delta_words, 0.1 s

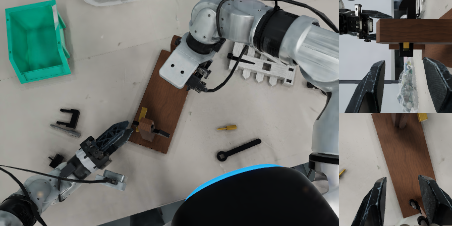R 23 552 228, -28 91 -30, -81 -6 58, 35. L -89 580 137, 75 0 66, 0 100 0, 39. Camera 675, 0 96 28, 100 0 0

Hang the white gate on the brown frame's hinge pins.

R right 42 down 3 away 31 tipnear 6 cw 12 tipleft 8 open 3 L left 30 down 6 near 12 tipnear 8 ccw 8 tipleft 3 open 9
